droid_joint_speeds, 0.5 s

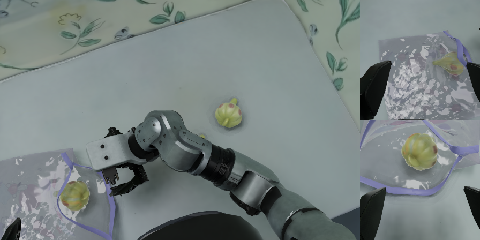R joints -59 -3 31 6 -16 48 73, 257 106 89, -7 73 -68, 100 6 -4, 80. L joints -3 48 54 -41 2 85 -83, 217 290 176, 75 -28 -60, -32 -95 5, 82. Camera 109 9 713, 30 -11 -95, -33 -94 0

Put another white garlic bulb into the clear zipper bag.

[0.00, -0.02, -0.02, 0.00, 0.01, -0.04, 0.02, 0.01, 0.00, 0.00, 0.00, 0.00, 0.00, 0.00, 0.00, 0.00]
